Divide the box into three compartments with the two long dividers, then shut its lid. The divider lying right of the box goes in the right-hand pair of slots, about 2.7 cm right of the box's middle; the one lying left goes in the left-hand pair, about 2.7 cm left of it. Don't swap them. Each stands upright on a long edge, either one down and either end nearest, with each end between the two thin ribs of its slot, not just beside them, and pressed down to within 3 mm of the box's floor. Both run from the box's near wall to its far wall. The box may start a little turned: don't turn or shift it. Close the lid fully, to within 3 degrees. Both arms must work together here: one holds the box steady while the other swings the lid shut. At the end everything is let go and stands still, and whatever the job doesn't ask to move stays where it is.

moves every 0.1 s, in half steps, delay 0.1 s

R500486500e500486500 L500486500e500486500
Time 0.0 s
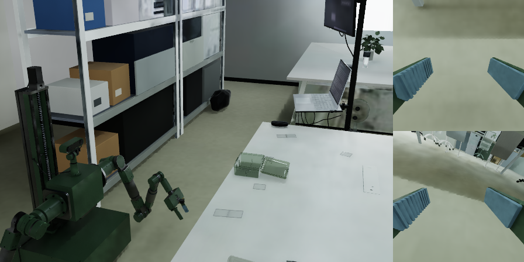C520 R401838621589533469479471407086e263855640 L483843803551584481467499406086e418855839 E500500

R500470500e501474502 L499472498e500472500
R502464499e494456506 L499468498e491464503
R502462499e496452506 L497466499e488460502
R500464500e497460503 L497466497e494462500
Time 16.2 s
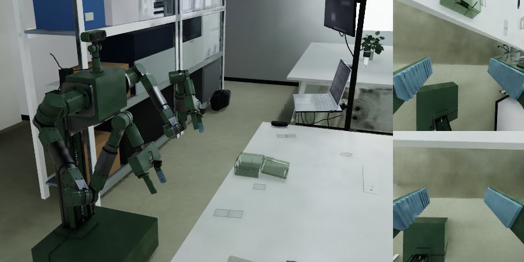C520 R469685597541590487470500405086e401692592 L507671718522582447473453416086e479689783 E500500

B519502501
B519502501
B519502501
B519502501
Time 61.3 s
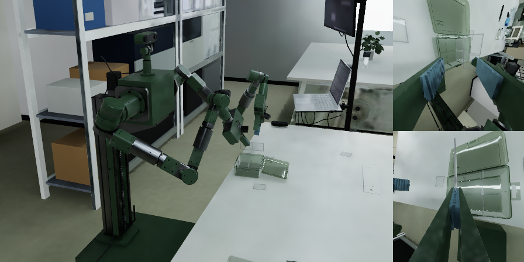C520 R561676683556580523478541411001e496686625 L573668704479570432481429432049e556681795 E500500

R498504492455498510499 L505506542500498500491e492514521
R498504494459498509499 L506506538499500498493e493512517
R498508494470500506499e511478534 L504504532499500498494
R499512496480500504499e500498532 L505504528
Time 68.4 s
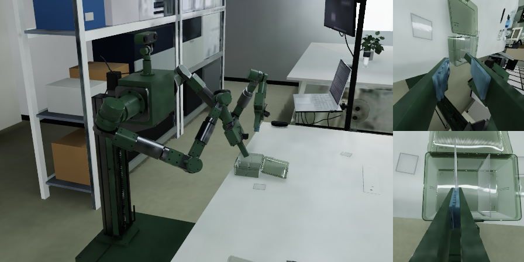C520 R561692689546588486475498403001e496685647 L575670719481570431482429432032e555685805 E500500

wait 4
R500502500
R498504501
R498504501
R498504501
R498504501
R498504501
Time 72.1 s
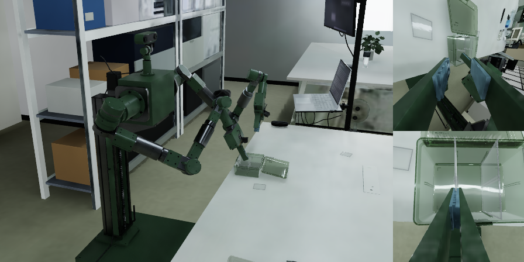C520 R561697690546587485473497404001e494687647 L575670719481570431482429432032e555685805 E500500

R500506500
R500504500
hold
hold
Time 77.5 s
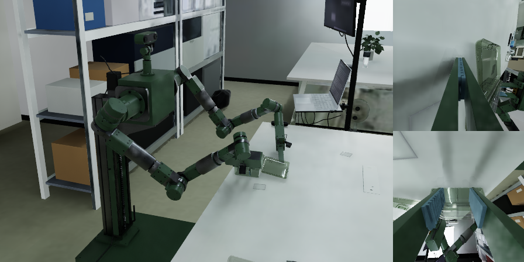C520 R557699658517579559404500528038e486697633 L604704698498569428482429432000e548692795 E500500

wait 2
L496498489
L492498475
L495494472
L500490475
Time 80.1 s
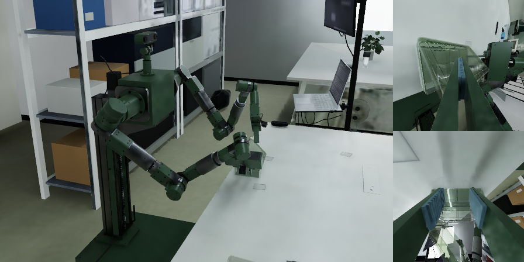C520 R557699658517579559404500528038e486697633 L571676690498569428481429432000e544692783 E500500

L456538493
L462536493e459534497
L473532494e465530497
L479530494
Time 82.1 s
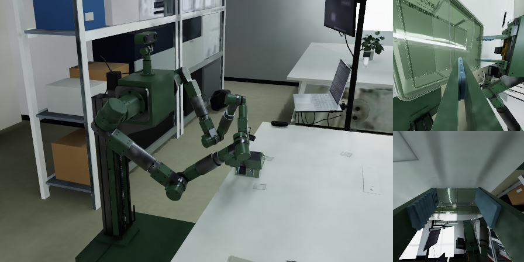C520 R557699658517579559404500528057e486697633 L558691687498569427482428433000e531704784 E500500

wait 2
R498488494 L501488510
R496476489 L504472518
R496464482 L507456523
R495456478e517480461 L509446527
R495454478e517480455 L509444527
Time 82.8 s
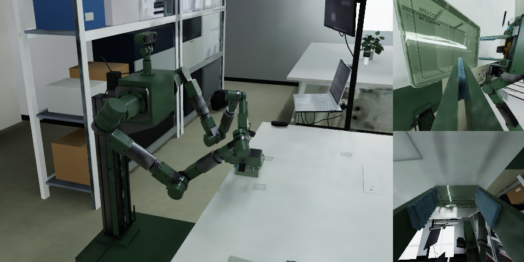C520 R556694656517579559404499528057e488695631 L559686691497570428481429432000e534702784 E500500

R495456477 L509444527
R496466480 L507454523
R498474486 L506464517
R500486494e503492472 L502482508
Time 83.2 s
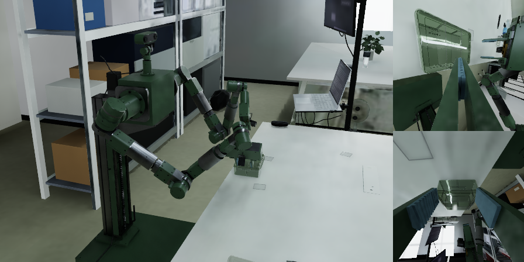C520 R555686652517579559404499528057e491691625 L560675696497570428481429432000e540697783 E500500

R499496498e498498475 L501494502
hold
hold
hold
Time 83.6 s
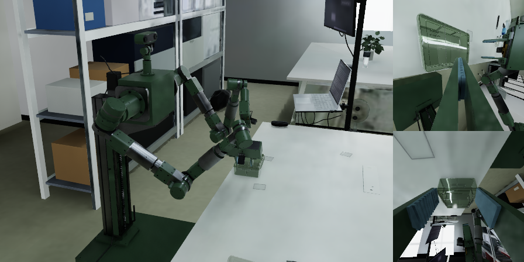C520 R555684651517579559404500528057e491691622 L560674697497570428481429432000e541696783 E500500

hold
hold
hold
hold
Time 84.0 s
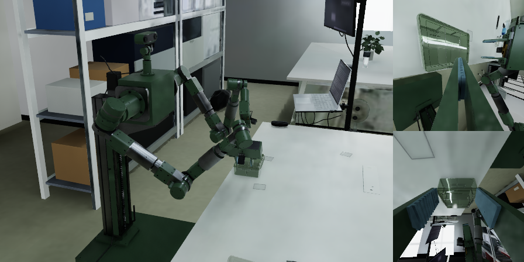C520 R555684651517579559404500528057e491691622 L560674697497570428481429432000e541696783 E500500

hold
hold
hold
hold
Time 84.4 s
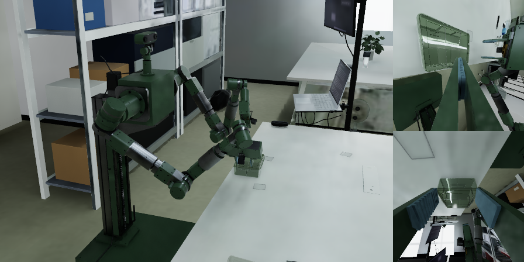C520 R555684651517579559404500528057e491691622 L560674697497570428481429432000e541696783 E500500

hold
hold
hold
hold
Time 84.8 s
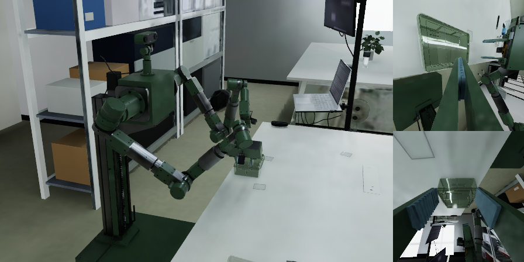C520 R555684651517579559404500528057e491691622 L560674697497570428481429432000e541696783 E500500

done
